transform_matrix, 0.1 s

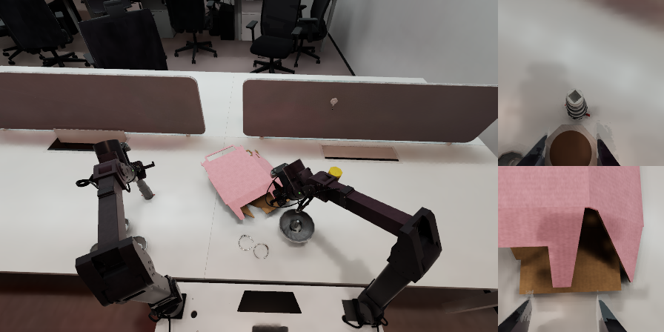R 352 -52 111, 43 26 -87, 52 -85 1, 47. L 353 482 208, 57 30 -77, 46 -89 0, 34. Camera -100 75 817, 64 0 -77, 2 -100 2
right matrix: 0.736 0.524 0.427 0.352 0.457 -0.851 0.257 -0.052 0.499 0.006 -0.867 0.111; gripper: 0.047
left matrix: 0.680 0.461 0.570 0.353 0.353 -0.888 0.297 0.482 0.643 -0.001 -0.766 0.208; gripper: 0.034

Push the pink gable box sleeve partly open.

right matrix: 0.704 0.557 0.442 0.354 0.475 -0.831 0.290 -0.046 0.528 0.006 -0.849 0.114; gripper: 0.048
left matrix: 0.684 0.454 0.571 0.353 0.350 -0.891 0.289 0.480 0.640 0.002 -0.768 0.209; gripper: 0.023
